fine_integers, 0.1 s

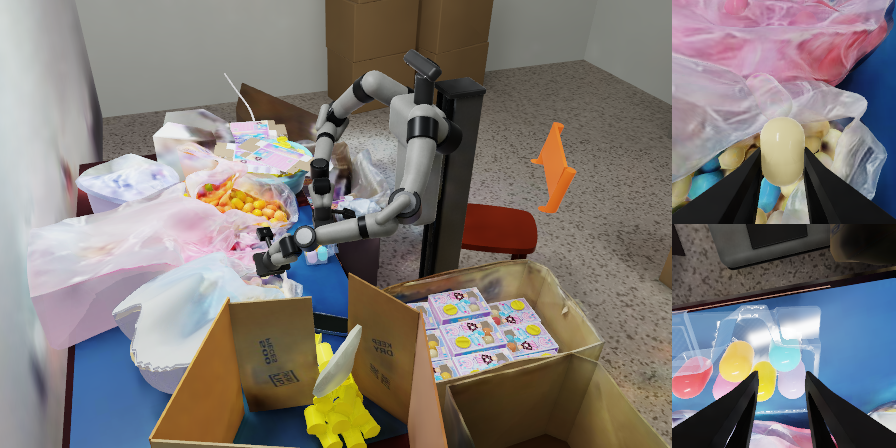R 306 -33 88, 0 2 -100, 23 97 2, 36. L 552 125 134, 15 -56 -81, -99 -8 -13, 31. Camera 856 1552 1296, -29 -77 -56, -94 35 0
30644,-3319,8810,-3668,-31187,-328,3577,55234,12542,13384,19653,-18821,7519,3120

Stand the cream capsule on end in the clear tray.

31335,-3702,10841,-3745,-31189,-542,3501,53031,11556,13267,19393,-18359,7801,2502
